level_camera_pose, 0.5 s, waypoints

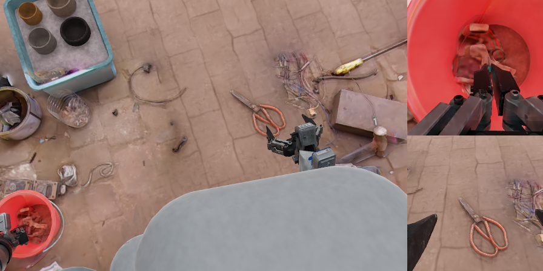R 215 957 249, -24 58 78, 95 -1 30, 101. L -513 1082 -32, -13 94 32, 96 4 27, 5. Camera 1189, 0 98 21, 100 0 0
R554739312476558578595499530101 L372770242487594532596504527005

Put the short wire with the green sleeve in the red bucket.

L372776242487594532596504527000
